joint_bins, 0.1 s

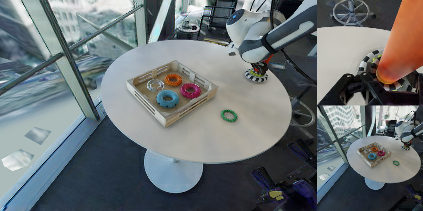R joints 1 49 -12 -88 -39 121 -55, 626 -248 46, -22 -65 -73, -96 29 3, 60. Camera 290 524 479, 60 -34 -73, -48 -88 1

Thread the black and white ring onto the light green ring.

130 126 129 127 128 126 130 224
